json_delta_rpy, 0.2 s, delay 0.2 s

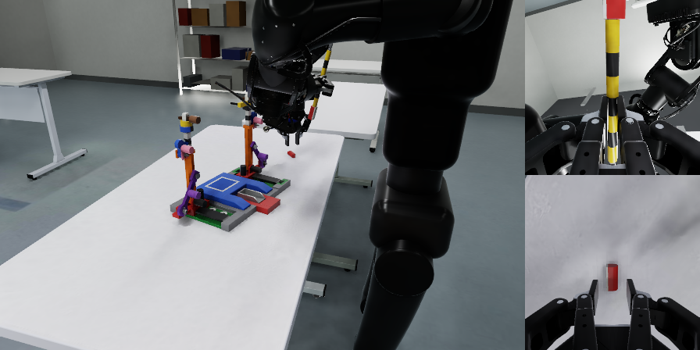R 392 -276 55, 0 0 -100, 73 68 0, 35. L 258 -67 306, -15 -99 -2, 97 -15 21, 11. Camera 28 912 470, 34 -85 -40, -93 -37 0

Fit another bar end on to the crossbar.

{"right": {"position": {"x": -1.0, "y": -1.7, "z": -6.4}, "rotation": {"roll": 0.0, "pitch": 0.0, "yaw": -0.1}, "grip": 0.41}, "left": {"grip": 0.00}}
